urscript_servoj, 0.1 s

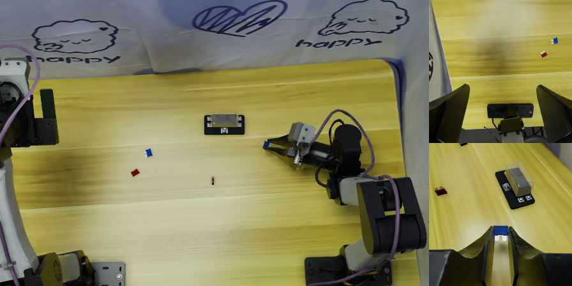R joints 5 98 21 53 -62 -22, 295 -139 60, 35 92 -19, 94 -35 2, 16. L joints 11 85 109 -86 6 9, 277 351 303, 47 -2 -88, -1 -100 2, 87. Camera -21 2 1338, 25 -1 -97, -2 -100 0
servoj([0.0924, 1.7075, 0.3683, 0.9300, -1.0776, -0.3894]) # right
rq_move(207) # right
servoj([0.1943, 1.4872, 1.9016, -1.5024, 0.1122, 0.1658]) # left
rq_move(0) # left

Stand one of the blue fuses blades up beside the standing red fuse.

servoj([0.2002, 1.4770, 0.5429, 0.2602, -0.9250, -0.5672]) # right
rq_move(255) # right
